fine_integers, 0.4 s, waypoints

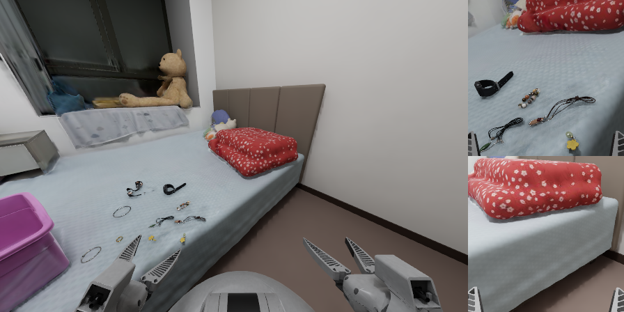R 287 -258 120, 94 0 -34, 0 -100 1, 119. L 283 258 109, 93 -1 -36, -13 -94 -31, 119. Base. Head 0 24. Camera 32 25 527, 91 0 -41, 0 -100 0
28711,-25758,12030,25708,114,17976,11908,28267,25777,10894,-24186,4250,-16561,11924,0,0,0,0,4235

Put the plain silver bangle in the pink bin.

28693,-25757,12027,25700,116,17987,11908,28267,25785,10898,-24179,4252,-16572,11922,1862,-691,-92,0,4235
